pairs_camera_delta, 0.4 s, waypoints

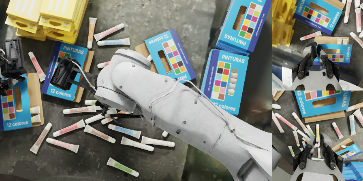R -78 -2 1018, -24 6 97, 39 -91 16, 13. L -284 -34 1038, 57 1 82, 21 97 -15, 0. Camera 1051, 0 -16 -99

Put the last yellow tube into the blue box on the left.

R: position x=-13 y=+0 z=+17 rotation rx=+0.1 ry=-0.3 rz=-1.0 grip=+1 | L: rotation rx=-0.1 ry=+0.0 rz=+0.1
